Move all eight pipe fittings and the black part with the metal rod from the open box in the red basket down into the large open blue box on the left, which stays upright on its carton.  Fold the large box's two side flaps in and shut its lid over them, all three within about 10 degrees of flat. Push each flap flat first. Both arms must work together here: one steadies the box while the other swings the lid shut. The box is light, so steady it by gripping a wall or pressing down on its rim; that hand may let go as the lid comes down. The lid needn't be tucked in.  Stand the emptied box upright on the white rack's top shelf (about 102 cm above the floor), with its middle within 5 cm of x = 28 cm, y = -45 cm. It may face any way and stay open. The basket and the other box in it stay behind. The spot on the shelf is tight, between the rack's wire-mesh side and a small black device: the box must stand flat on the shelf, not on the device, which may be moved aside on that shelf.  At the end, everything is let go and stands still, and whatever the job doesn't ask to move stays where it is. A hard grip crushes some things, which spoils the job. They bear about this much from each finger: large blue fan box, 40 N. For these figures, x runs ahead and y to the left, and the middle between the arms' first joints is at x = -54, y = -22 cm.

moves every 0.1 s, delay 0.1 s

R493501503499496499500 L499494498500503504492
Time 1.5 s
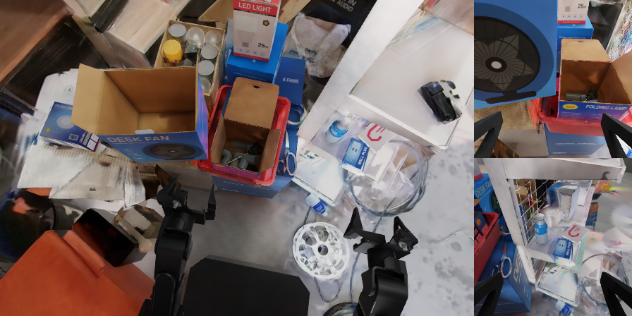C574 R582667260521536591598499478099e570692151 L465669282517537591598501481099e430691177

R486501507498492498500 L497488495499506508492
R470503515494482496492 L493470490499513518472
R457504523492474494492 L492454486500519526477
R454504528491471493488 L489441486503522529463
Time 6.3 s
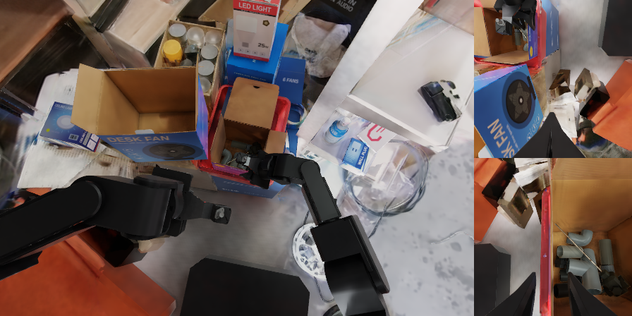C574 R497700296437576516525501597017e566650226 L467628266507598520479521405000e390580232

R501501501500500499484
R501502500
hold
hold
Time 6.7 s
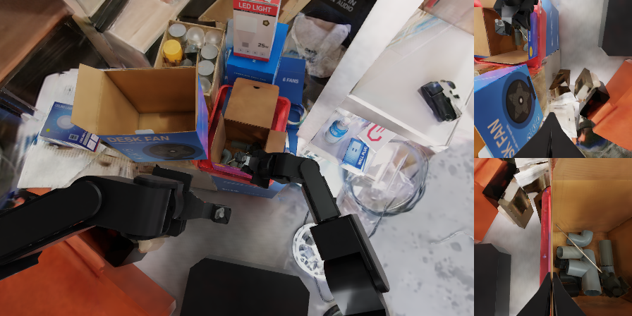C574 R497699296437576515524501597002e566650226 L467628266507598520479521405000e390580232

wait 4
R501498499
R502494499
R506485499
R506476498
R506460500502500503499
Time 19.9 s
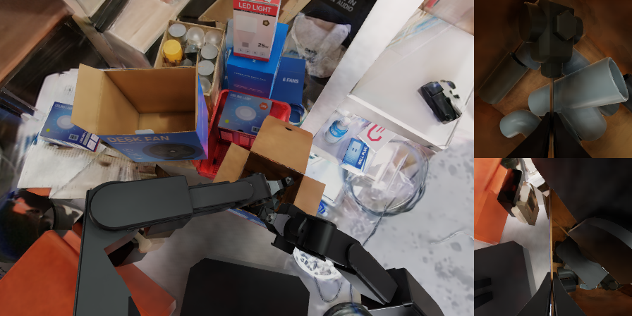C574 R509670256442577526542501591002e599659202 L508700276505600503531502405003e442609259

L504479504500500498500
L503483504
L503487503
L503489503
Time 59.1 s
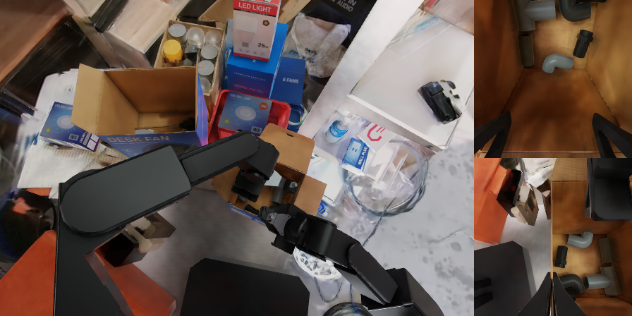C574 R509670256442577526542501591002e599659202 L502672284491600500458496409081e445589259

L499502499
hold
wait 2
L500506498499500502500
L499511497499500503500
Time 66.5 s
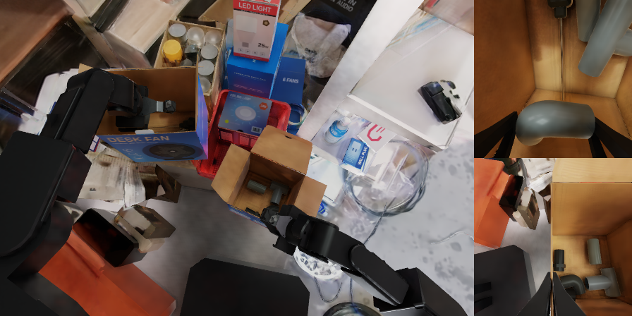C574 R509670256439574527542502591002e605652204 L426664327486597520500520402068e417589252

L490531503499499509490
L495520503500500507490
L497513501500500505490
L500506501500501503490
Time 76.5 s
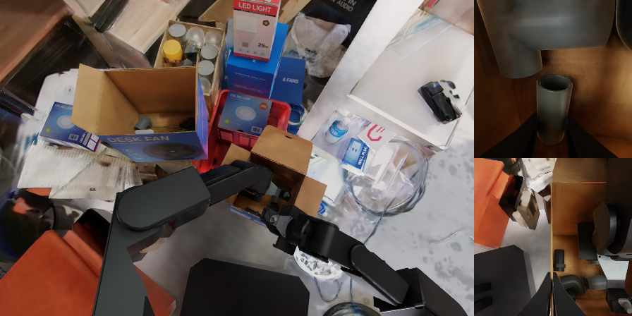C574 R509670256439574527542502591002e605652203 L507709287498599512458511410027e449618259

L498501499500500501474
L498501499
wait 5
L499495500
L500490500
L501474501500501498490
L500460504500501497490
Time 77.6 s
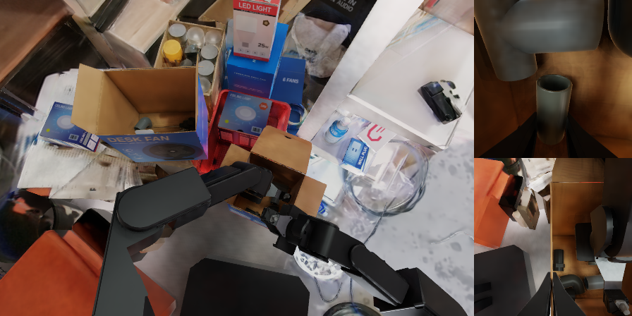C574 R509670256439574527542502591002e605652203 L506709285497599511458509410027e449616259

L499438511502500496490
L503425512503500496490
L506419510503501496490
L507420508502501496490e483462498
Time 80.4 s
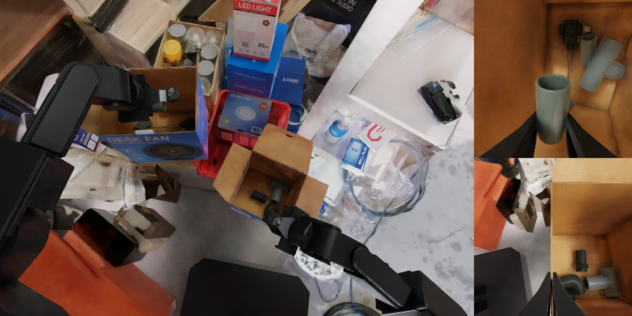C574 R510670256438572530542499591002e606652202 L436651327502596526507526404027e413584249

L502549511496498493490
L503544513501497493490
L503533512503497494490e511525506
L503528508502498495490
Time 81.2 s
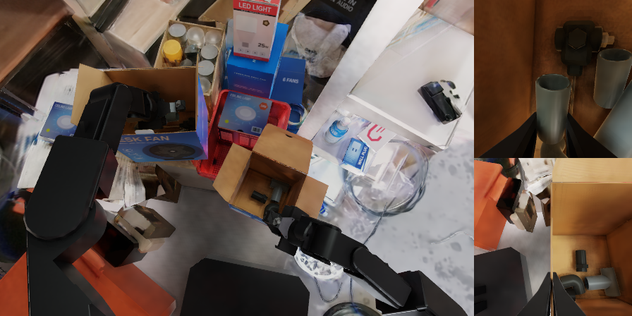C574 R510670256438572530542499591002e606652202 L438678333515596524511523403027e425600256

L502500501
L502500501
L502500501
hold
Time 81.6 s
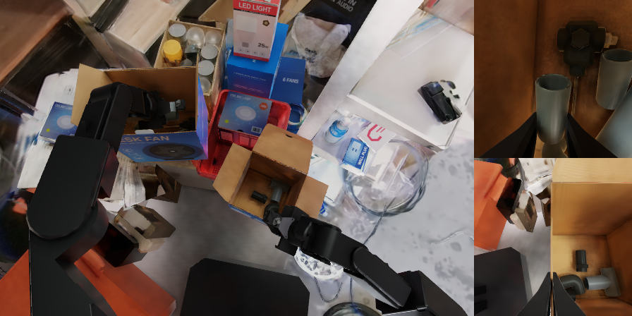C574 R510670256438572530542499591002e606652202 L438678333515596525512523403027e426600256

L503500500
L502500500
L502500500
L502500500
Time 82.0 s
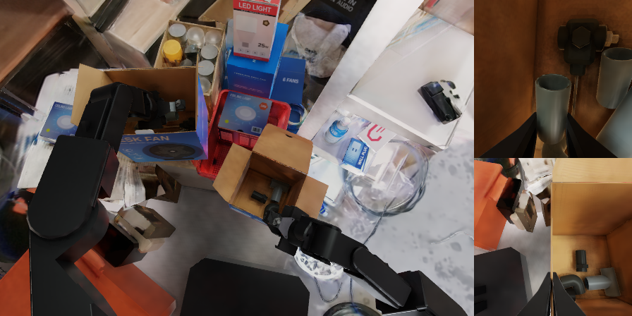C574 R510670256438572530542499591002e606652202 L438679333515596525512523403027e426600256

hold
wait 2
L501503499499502500490
L500505498499504500490
L499506498499503501490
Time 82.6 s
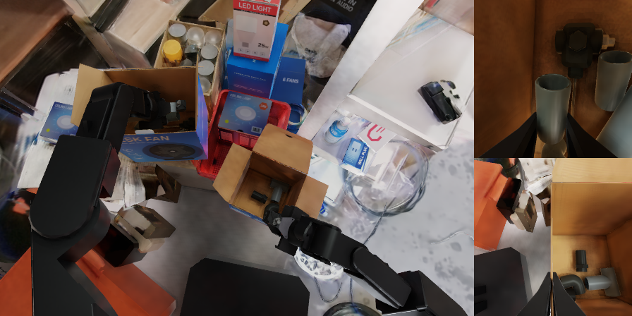C574 R510670256438572530542499591002e606652202 L439679333517596524510523403027e427601257

L494507497498503502490
L492508497498504503490
L495507498499503503490
L496503499
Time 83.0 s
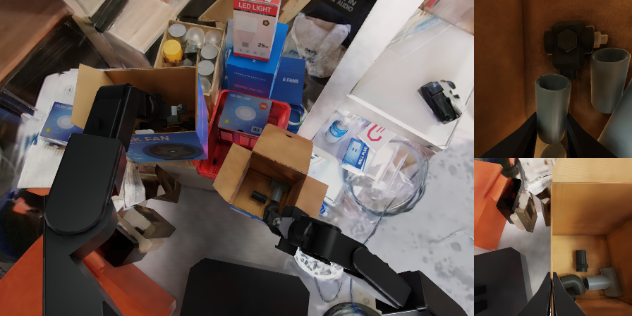C574 R510670256438572530542499591002e606652202 L439682332517596521503521402027e431601258

L495501499
L495501500
L497500500
L497500500
L497500500
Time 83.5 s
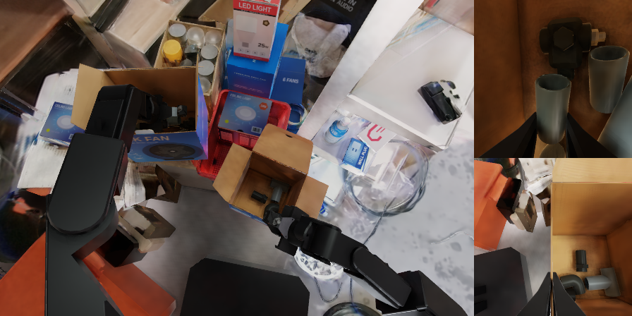C574 R510670256438572530542499591002e606652202 L439682332517596521502520402027e432602258

hold
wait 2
L499500500500500500514
L499500500500500500514
L500499500500500500513
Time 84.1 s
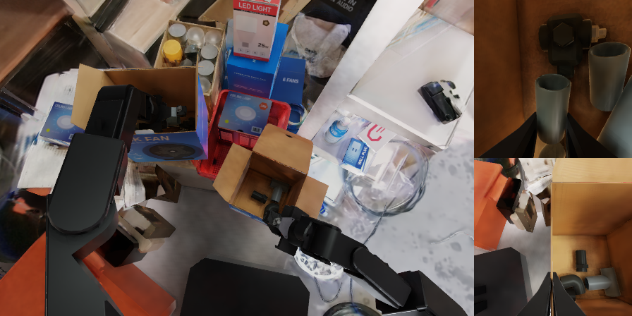C574 R510670256438572530542499591002e606652202 L438682332516597521502520402032e432602258

L500500500
hold
hold
hold
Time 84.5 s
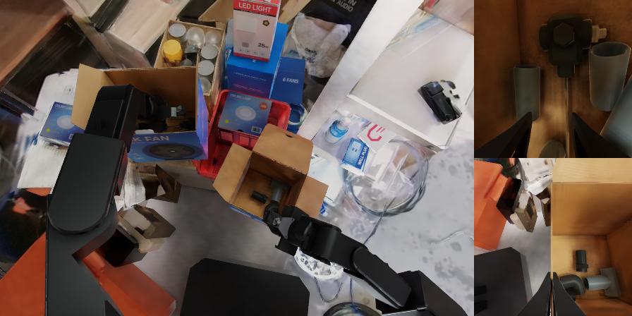C574 R510670256438572530542499591002e606652202 L438682332516596521502520402039e432602258

L500495500500499501500
L499490499
L502476498500498500500
L500461498501496500500
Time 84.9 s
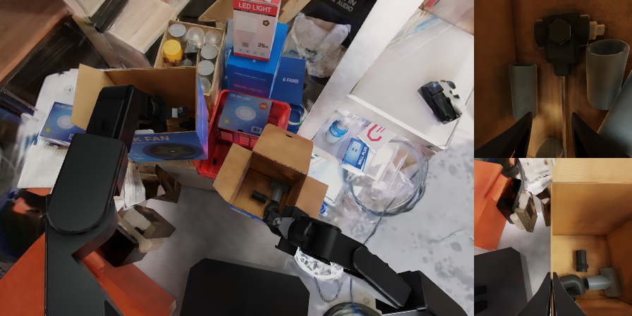C574 R510670256438572530542499591002e606652202 L438682330512598519503518402039e430601257

L498448501503495500500
L500446499502495501500
L503439496506498503500
L504430496510501505500
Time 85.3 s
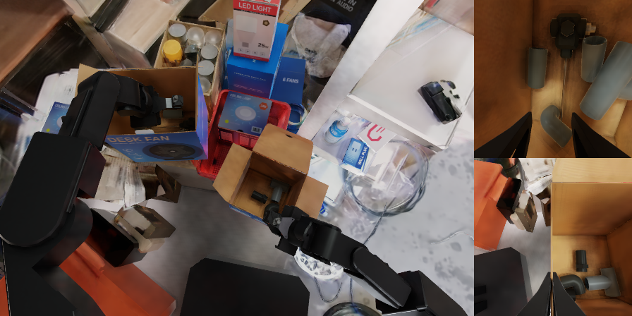C574 R510670256438572530542499591002e606652202 L436665329504598520511520403039e419592253

L504422492512503503500
L506422494513503501500e465474476
L510424490514504500500e466480474
L512424489516503497500
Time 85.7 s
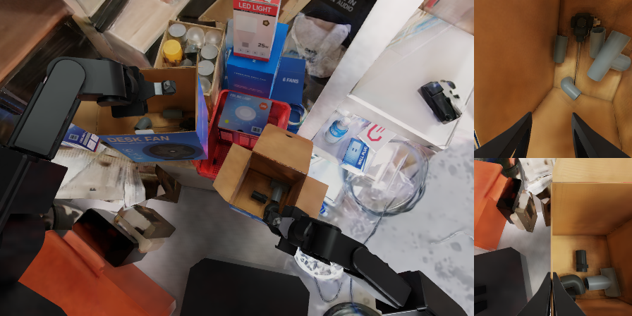C574 R510670256438572530542499591002e606652202 L435638327496594535510535407039e406582245

L523435473513503498500
L536448460509503498500
L550469450505506500500
L555476447504505500500
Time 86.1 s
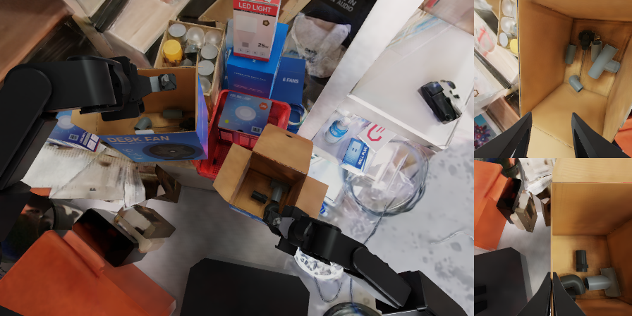C574 R510670256438572530542499591002e606652202 L443617317496588547512547412039e397576237

L559486450500508501500
L561493453496512502500
L565503464492513504500e535476514
L571510469489516505500e548473520
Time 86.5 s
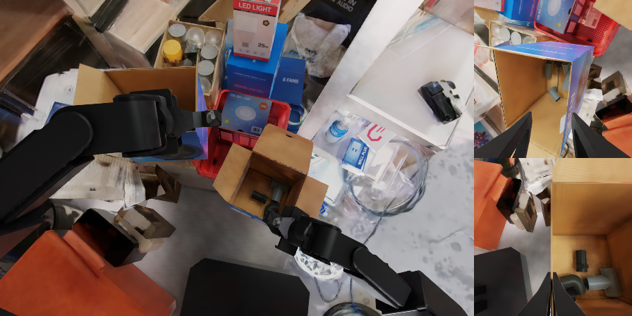C574 R510670256438572530542499591002e606652202 L464615299499591542505542409039e400572238

L564519475488514507500
L559526478487512506500
L548539483484513504500
L542553484482515503500e551511522
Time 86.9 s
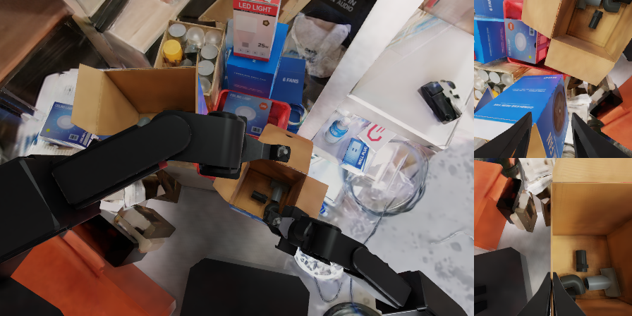C574 R510670256438572530542499591002e606652202 L491623288499597525482525405039e420567246

L531562489481513503508e549518520
L524562493483514505508
L518566496487509502506
L511568498491504501500
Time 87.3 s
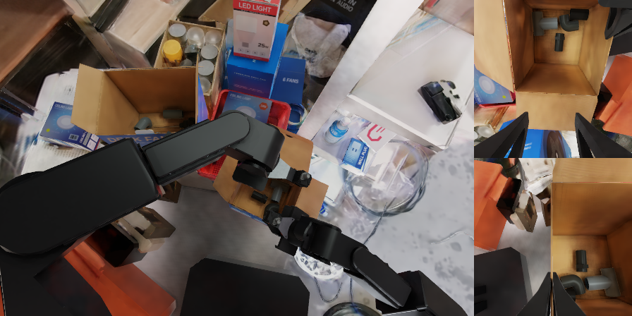C574 R510670256438572530542499591002e606652202 L504647283498600501460500409047e438576255

L503555496495502500500e512533509
L500545499498500499500e505527505
L501528497
L503519497
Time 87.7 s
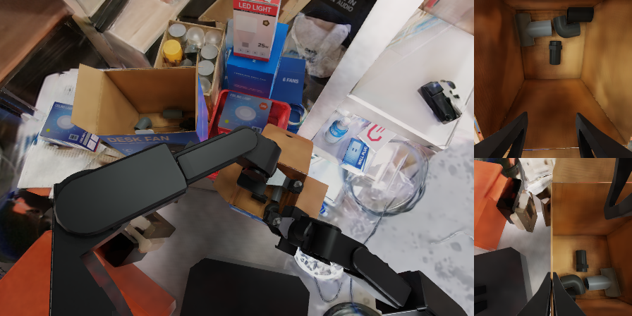C574 R510670256438572530542499591002e606652202 L504670282497600495456494410048e444589258

L503508498
L503501500
L503499500
L503499500
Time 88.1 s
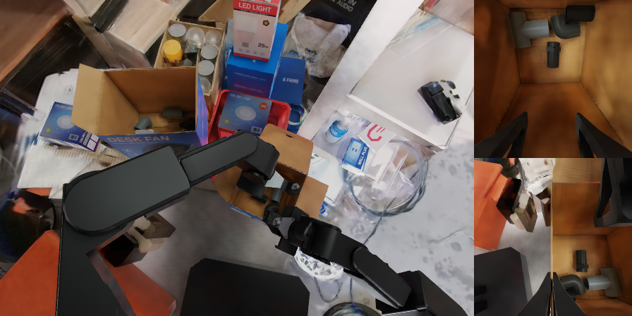C574 R510670256438572530542499591002e606652202 L505672282497600495457494410048e444592259

L503499500
L503499500
L503499499
L502499499
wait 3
L503506499
L505511500501501500500
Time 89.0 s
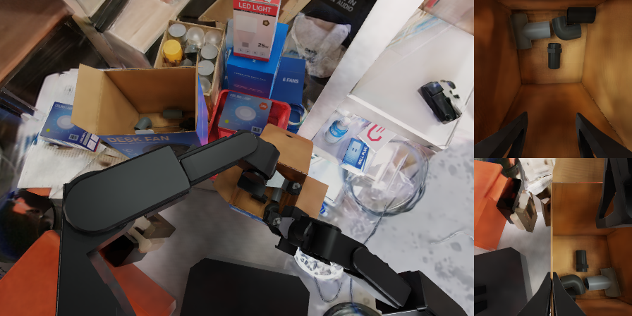C574 R510670256438572530542499591002e606652202 L505672282498600495456494410048e445593259

L505526499501502500500
L503535499500502499500
L500541497499502499500
L498541498500503499500
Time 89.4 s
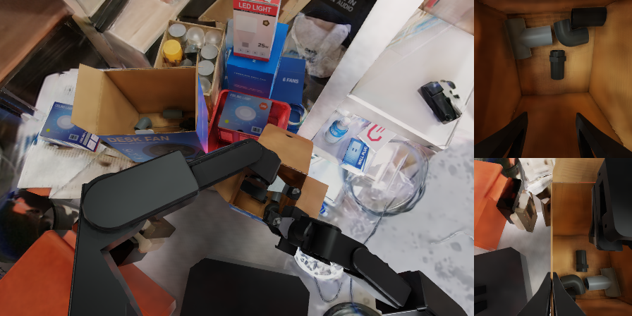C574 R510670256438572530542499591002e606652202 L507683281498600497453496412048e446600260

L499539497500504498500
L499540496500504498500e499534498
L499535495501506497500e497531497
L501531493500507495500
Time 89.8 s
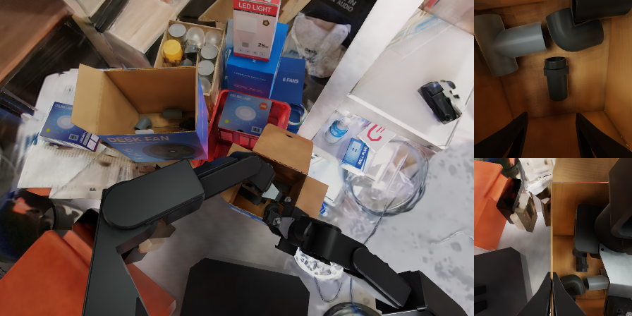C574 R510670256438572530542499591002e606652202 L507702280502600499444500417048e447612259

L500522496500504497500
L498518498500501499500
L498513501
L499508501
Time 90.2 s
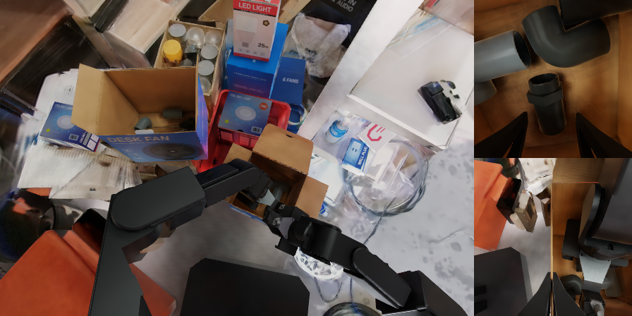C574 R510670256438572530542499591002e606652202 L507709278505600499440502420048e447619258

L499504502
L498502501
L498501501500500500460
L498501501500500500460
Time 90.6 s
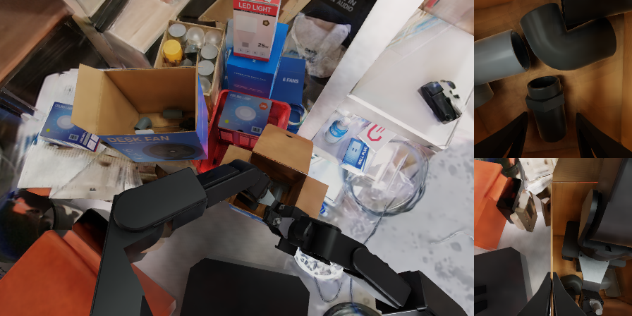C574 R510670256438572530542499591002e606652202 L507710278505600499440502420041e447620258

L498501501500500501466
L498501501500500501470
L498501501500500500470
L498501501500500500470
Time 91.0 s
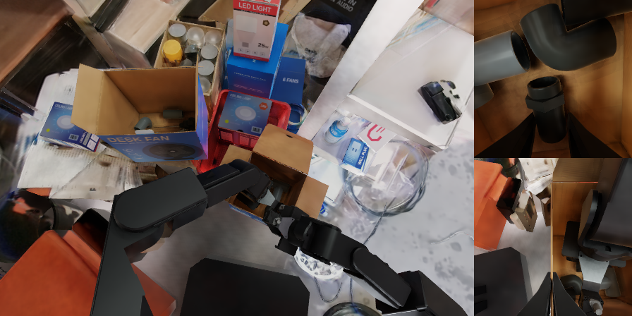C574 R510670256438572530542499591002e606652202 L507710278505600499440502420031e447620258

L498501501
L498501501
L498501501
L498500501
L498500501
hold
L499496501500498501490
L499491502500497502490
L500477505500495502490
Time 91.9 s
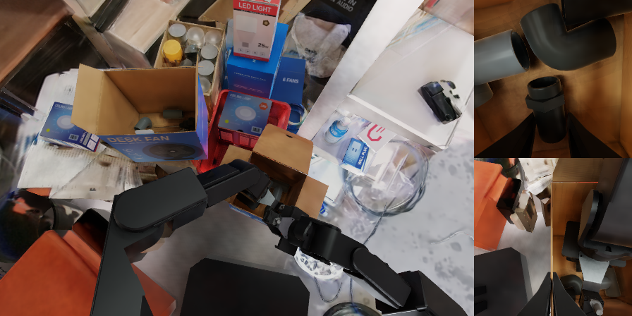C574 R510670256438572530542499591002e606652202 L507710278504600498441501419031e447619258

L502465507500493502490
L502444514501493503490
L500430513501493503490
L500425513503495502490
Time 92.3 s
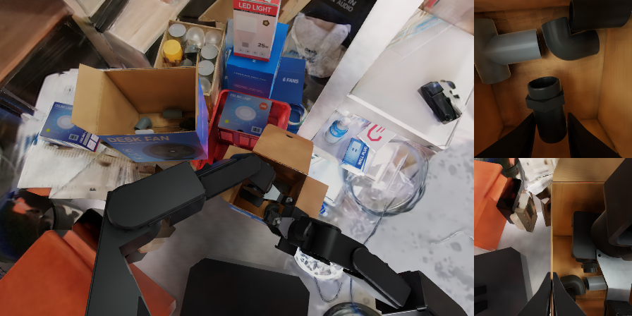C574 R510670256438572530542499591002e606652202 L507696279499600494452494413031e447612259

L499427508502496501490e489454500
L498429505502498502490e491452497
L500429504503499500490
L497426506506498500490
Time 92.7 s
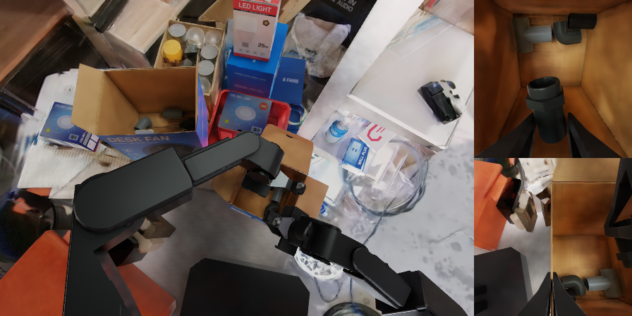C574 R510670256438572530542499591002e606652202 L507669282497600494459493409031e444594259

L491428505508496500490
L480432507513493499490e476439480
L474433507516490498490e469438474
L463435508518489500490
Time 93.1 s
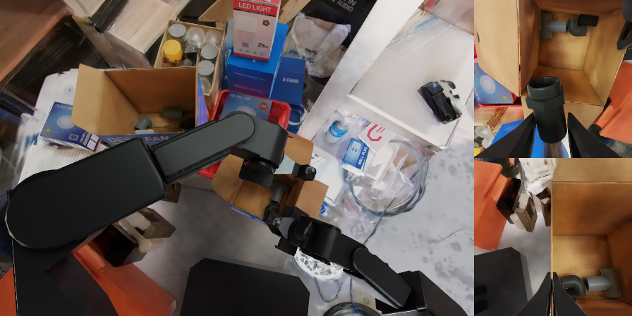C574 R510670256438572530542499591002e606652202 L504642286499600507469507405031e437575254

L461443507517489499490
L451456509516491498490
L446461512515493496490e452476467
L441469514513492495490e451484467
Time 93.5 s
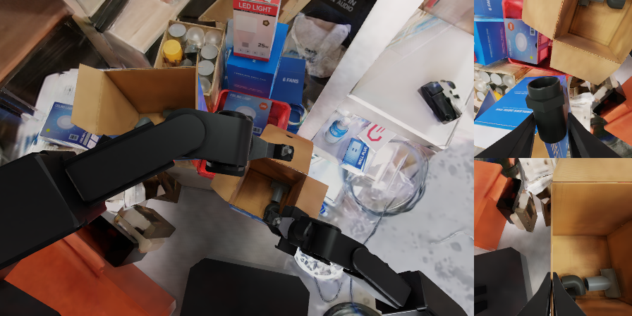C574 R510670256438572530542499591002e606652202 L484620293500595533487532406031e418561242

L437472517514491497490
L441483519511492496490
L441488524510492496490
L447496533505495497490
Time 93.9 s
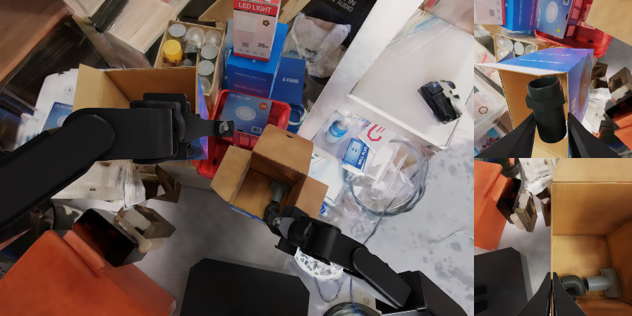C574 R510670256438572530542499591002e606652202 L463614302498588548498548412031e404560234

L448502541500497498490
L450512548498496499490
L451523549497495499490
L467540537493496500490e516524525
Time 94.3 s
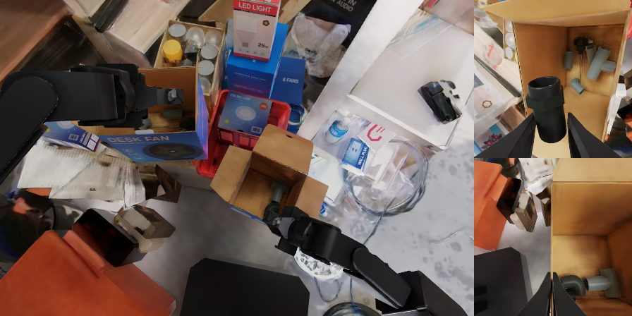C574 R510670256438572530542499591002e606652202 L443616317500587549499549413031e400565234

L483552526489497500490e523529530
L499561514487499497490
L502560509487499497490
L502556502487500495490
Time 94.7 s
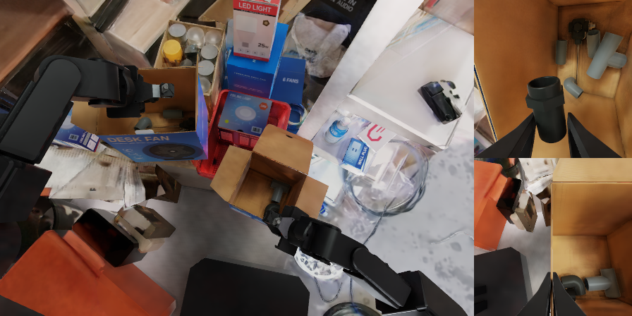C574 R510670256438572530542499591002e606652202 L436639326500594534501534406031e408576244

L501556499488499492490
L501551498490499491490
L502546498492499490490
L505533501496499491490
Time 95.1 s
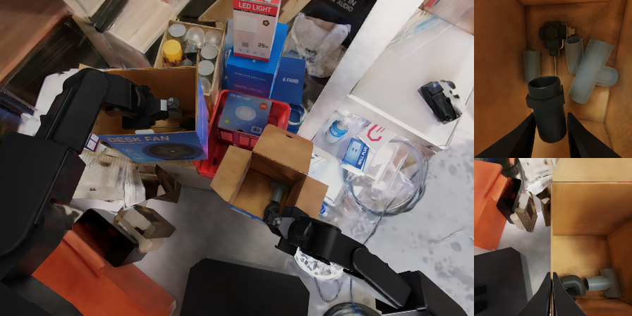C574 R510670256438572530542499591002e606652202 L436662325511598517503517402031e416588251

L508525501498499491490
L507514501499500494490
L506508500499500496490
L507501501
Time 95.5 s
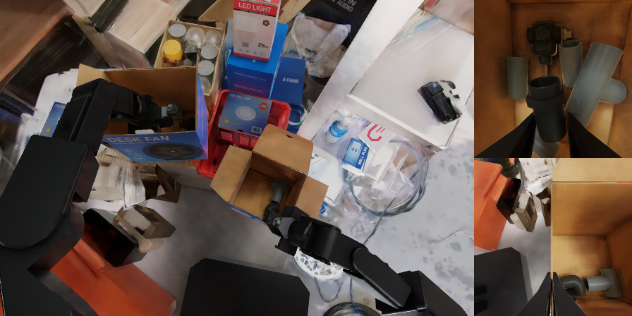C574 R510670256438572530542499591002e606652202 L436672324520597514506513401031e419594254

L507499501
L507498501
L507498500
L507499500
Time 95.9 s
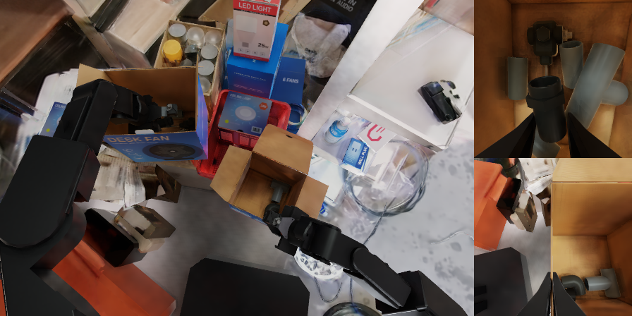C574 R510670256438572530542499591002e606652202 L436673325521597514506513401031e420595254

L507499500
L506499500
L505499500
L503499500
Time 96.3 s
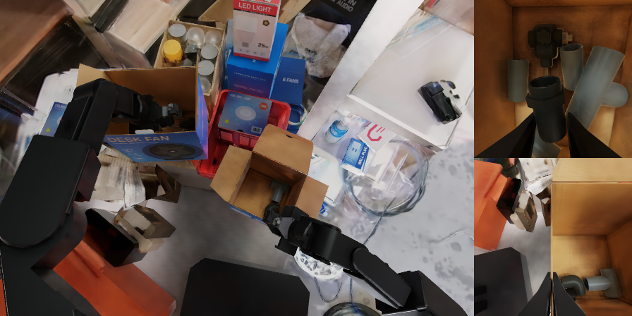C574 R510670256438572530542499591002e606652202 L438672325521597514506513401031e420595254

hold
hold
L501503500
L500506500500502500490
L498507499
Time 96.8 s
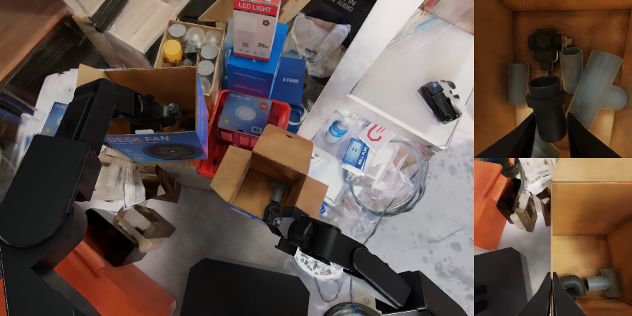C574 R510670256438572530542499591002e606652202 L438673325523596514505513401031e420595254

L499507499
L496508500499500501490
L496508499
L494509500499500503490
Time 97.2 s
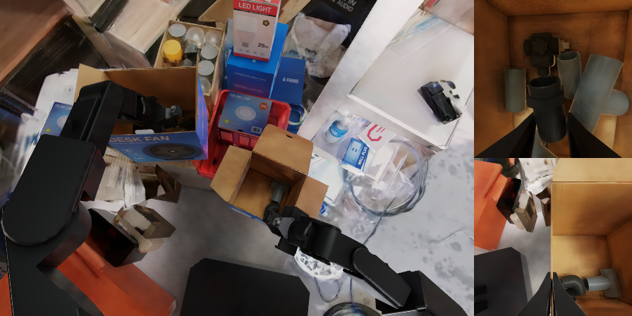C574 R510670256438572530542499591002e606652202 L440675325524596513503513401031e421596255

L493509499
L493508500499500503490
L494509499e511503504
L493509500499500503490
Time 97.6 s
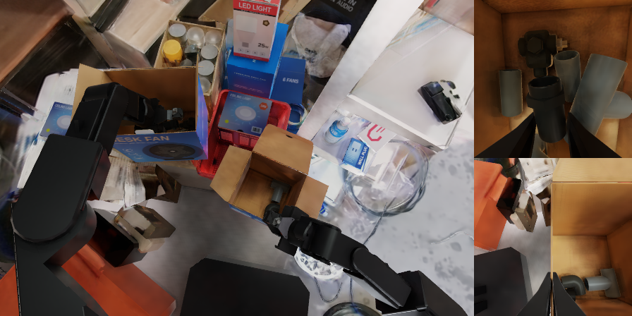C574 R510670256438572530542499591002e606652202 L440677325524596512502512401031e424597255

L491507499498501504490
L495506500
L495509500499501503490
L492509499499501503490
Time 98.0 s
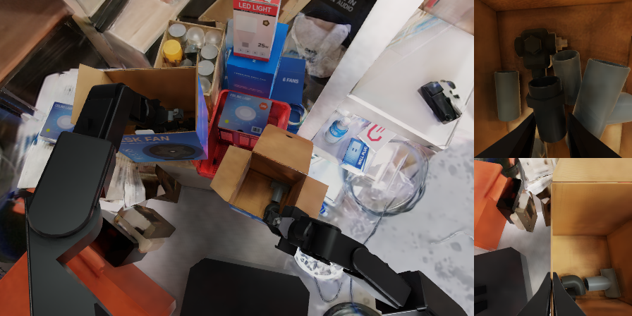C574 R510670256438572530542499591002e606652202 L440679325523597510500511401031e428598257

L492508499
L492510499499500503490
L493509499
L495507499
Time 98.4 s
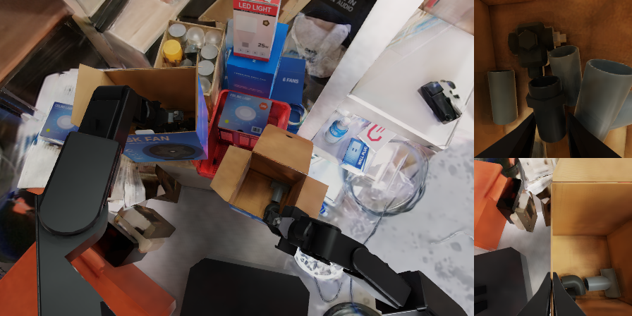C574 R510670256438572530542499591002e606652202 L439682325522597510498510401031e430600257

L494503499
L493502499
L493502499
L493502499
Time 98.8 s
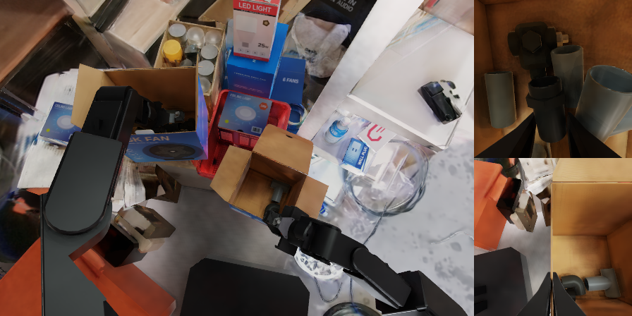C574 R510670256438572530542499591002e606652202 L439682325522597509498510401031e431600258

L494502499
L496502499
L497502499
L497502499
L497501500
L498501499
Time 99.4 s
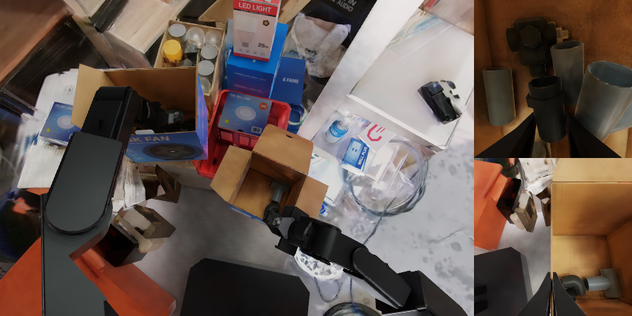C574 R510670256438572530542499591002e606652202 L438683325521597509498510401031e431600258

hold
L503500500
L505500500
L500500500
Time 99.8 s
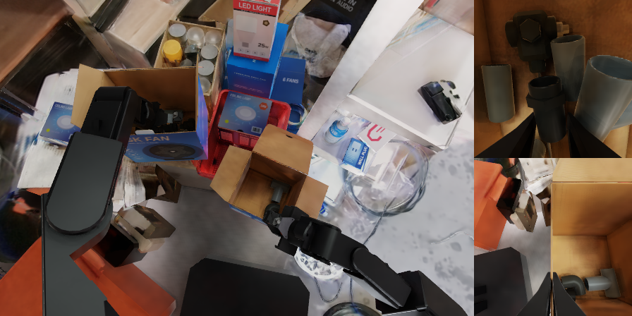C574 R510670256438572530542499591002e606652202 L437683325520597509499510401031e431600258

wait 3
L500500500500500500514
L500500500500500500514
L500500500500500500513
hold
